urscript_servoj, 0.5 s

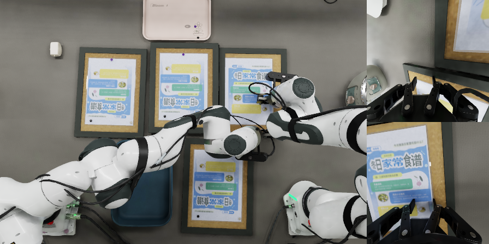R joints 10 14 8 -151 -4 166 30, 406 -372 24, 2 3 -100, -12 -99 -3, 55. L joints -60 73 -21 -53 35 152 92, 280 -335 40, 17 -48 -86, 5 88 -48, 50. Camera 209 -1 1267, 9 0 -100, 0 -100 0
servoj([0.1674, 0.2402, 0.1470, -2.6299, -0.0745, 2.9051, 0.5187]) # right
rq_move(96) # right
servoj([-1.0440, 1.2753, -0.3690, -0.9191, 0.6035, 2.6525, 1.6131]) # left
rq_move(110) # left

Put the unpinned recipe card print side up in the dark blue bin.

servoj([-0.0329, 0.1816, 0.3325, -2.5400, 0.3166, 2.6408, 0.1303]) # right
rq_move(98) # right
servoj([-1.0433, 1.2909, -0.3666, -0.9228, 0.6053, 2.6583, 1.6165]) # left
